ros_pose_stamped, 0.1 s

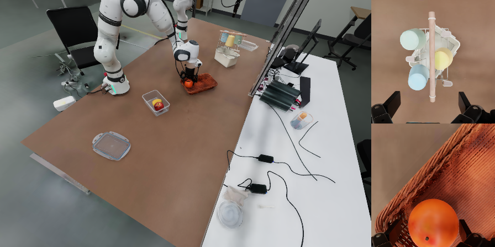R 456 -212 37, -2 -1 -100, 99 15 -2, 88. L 572 373 417, 0 0 -100, 12 -99 0, 88. Camera 852 -1168 868, -22 55 -81, 89 45 7
right_pose: {position: {x: 0.4564, y: -0.2123, z: 0.0367}, orientation: {x: -0.652, y: -0.758, z: 0.009, w: 0.005}}
right_gripper: {position: 0.0879}
left_pose: {position: {x: 0.5722, y: 0.3734, z: 0.4167}, orientation: {x: -0.998, y: -0.061, z: 0.002, w: 0.002}}
left_gripper: {position: 0.0878}

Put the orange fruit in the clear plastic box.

right_pose: {position: {x: 0.4610, y: -0.2089, z: 0.0297}, orientation: {x: -0.650, y: -0.760, z: 0.001, w: 0.002}}
right_gripper: {position: 0.0880}
left_pose: {position: {x: 0.5723, y: 0.3731, z: 0.4166}, orientation: {x: -0.998, y: -0.061, z: 0.002, w: 0.002}}
left_gripper: {position: 0.0883}
